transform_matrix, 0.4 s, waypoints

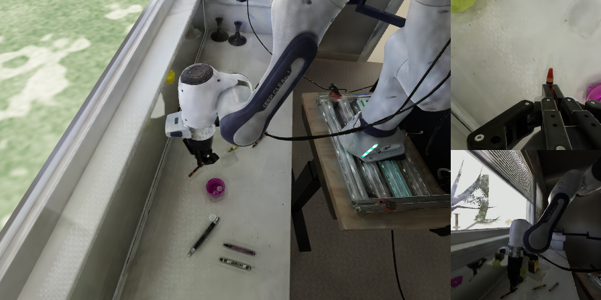R 577 83 51, 7 7 -99, -73 68 0, 6. Camera 517 452 721, -3 -52 -85, -100 6 0
matrix: -0.680 -0.729 0.071 0.577 -0.726 0.684 0.073 0.083 -0.102 -0.002 -0.995 0.051; gripper: 0.006

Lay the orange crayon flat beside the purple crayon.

matrix: -0.325 -0.945 0.037 0.555 -0.940 0.327 0.099 0.127 -0.106 -0.002 -0.994 0.087; gripper: 0.000
